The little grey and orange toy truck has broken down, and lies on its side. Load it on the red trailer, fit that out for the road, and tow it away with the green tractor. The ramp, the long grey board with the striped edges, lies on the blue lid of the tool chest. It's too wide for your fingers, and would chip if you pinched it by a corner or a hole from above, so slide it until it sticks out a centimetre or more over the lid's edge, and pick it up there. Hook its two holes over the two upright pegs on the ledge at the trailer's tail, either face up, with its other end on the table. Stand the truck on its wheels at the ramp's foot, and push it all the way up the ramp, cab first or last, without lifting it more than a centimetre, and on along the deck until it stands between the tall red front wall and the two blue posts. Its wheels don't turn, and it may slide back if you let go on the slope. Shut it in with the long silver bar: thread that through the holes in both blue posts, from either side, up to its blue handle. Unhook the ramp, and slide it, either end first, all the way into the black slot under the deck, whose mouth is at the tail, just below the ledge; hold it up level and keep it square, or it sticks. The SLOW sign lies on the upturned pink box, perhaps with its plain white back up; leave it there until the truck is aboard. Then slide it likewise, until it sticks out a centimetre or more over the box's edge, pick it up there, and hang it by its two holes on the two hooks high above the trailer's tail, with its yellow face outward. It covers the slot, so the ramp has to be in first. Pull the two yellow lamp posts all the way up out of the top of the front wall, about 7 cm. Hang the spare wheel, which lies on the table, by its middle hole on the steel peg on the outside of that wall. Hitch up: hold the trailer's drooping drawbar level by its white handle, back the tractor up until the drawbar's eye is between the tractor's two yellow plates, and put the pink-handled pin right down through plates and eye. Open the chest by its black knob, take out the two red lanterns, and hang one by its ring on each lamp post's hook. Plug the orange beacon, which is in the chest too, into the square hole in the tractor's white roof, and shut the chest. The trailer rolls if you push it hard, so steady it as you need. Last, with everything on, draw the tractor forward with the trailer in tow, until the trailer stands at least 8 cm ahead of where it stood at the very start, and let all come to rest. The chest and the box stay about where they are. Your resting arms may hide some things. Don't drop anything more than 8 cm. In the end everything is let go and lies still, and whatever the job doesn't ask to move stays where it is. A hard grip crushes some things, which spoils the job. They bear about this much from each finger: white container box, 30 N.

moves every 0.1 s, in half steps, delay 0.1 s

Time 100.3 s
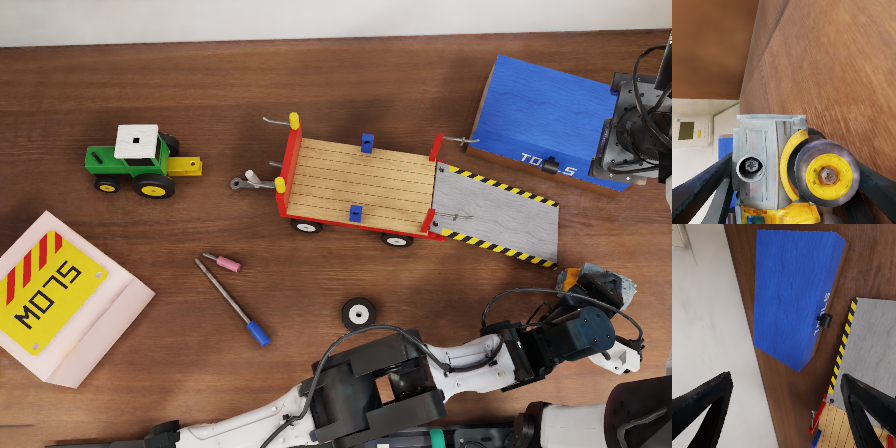C569 R589660347512582556486557419080 L605714304575538555482591462072

L502492503
L501494502
L501496502
hold
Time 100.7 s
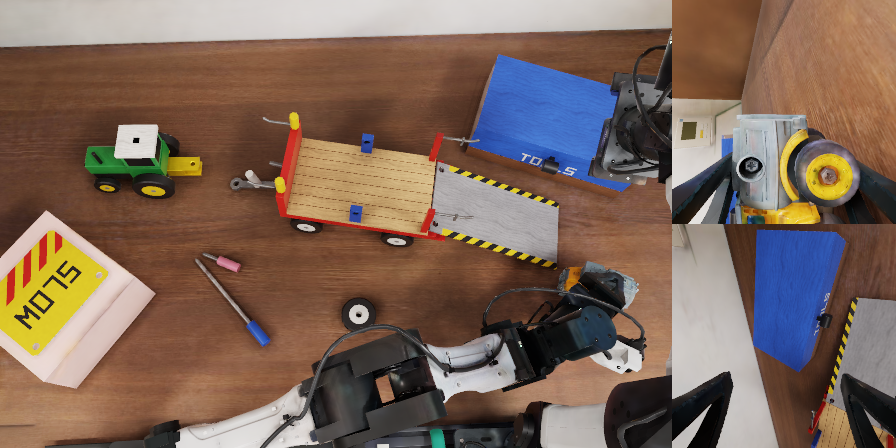C569 R589660347512582556486557419080 L605713304575537555483591462072

hold
hold
L500496500500500500516
L500496500500500500516
L500496500500500500509
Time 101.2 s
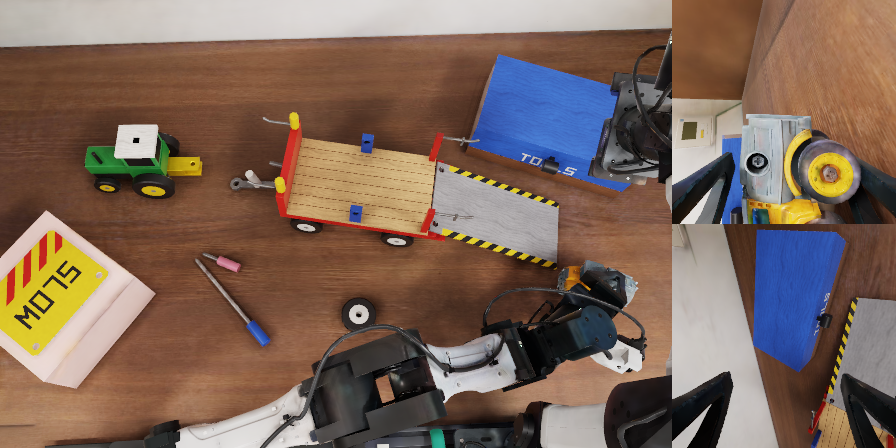C569 R589660347512582556486557419080 L605713304575537555483591462082

hold
hold
hold
L497498499493502505511
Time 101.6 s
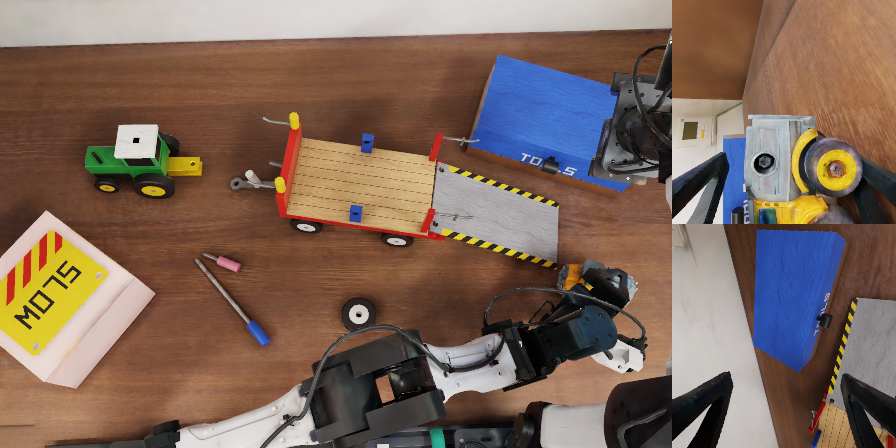C569 R589660347512582556486557419080 L605712305575537555483591462087

L496498498486502507511
L498494497480502509505
L497492495474500508500
L495492489470502506500
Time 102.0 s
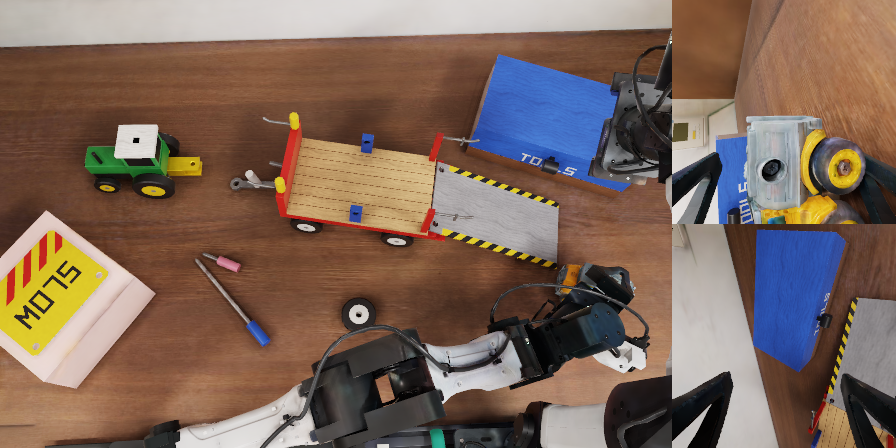C569 R589660347512582556486557419080 L605714304571546553476587457097

L494490485469502504500
L494490480474502501500
L492488481478502500500
L490486482483502500500
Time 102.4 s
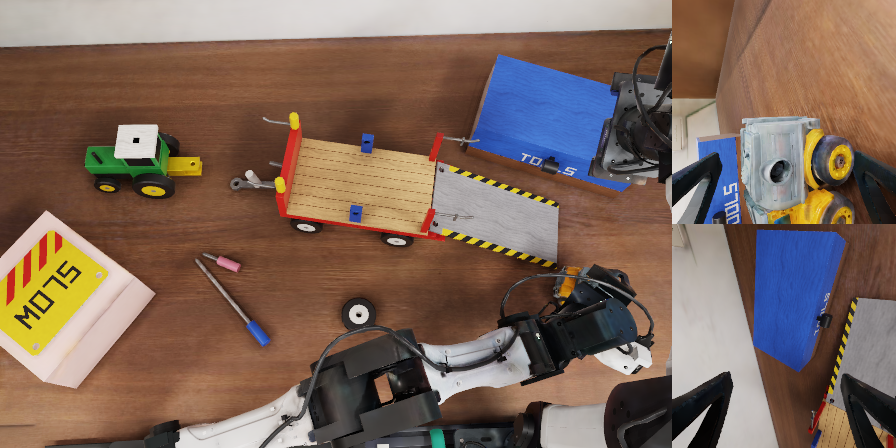C569 R589660347512582556486557419080 L604714302569554549473581449097

L492486484484502499500
L489484483484502499500
L486482483486502500500
L481482479486502500500
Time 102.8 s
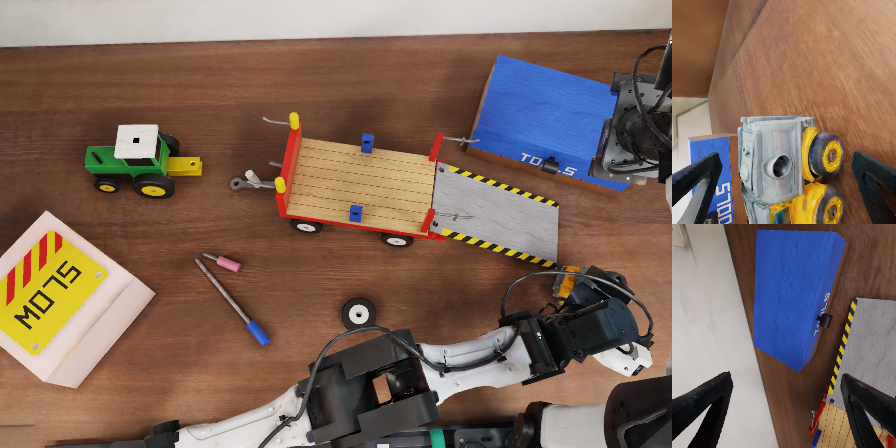C569 R589660347512582556486557419080 L603715301568557546472579445097

L478480474486502500500
L475476474488502501500
L476470475490502500500
L476470475492502498500
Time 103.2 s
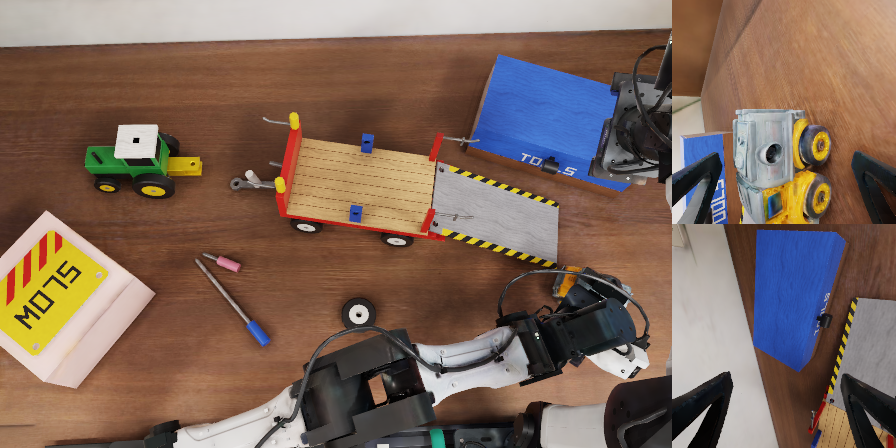C569 R589660347512582556486557419080 L601714299567559545471577443097

L476472475492502498500
R503506493497500502500 L477476477492500498500
R503512486495502503500 L479478480492500496500
R504518478491504504500 L479480483492498496500
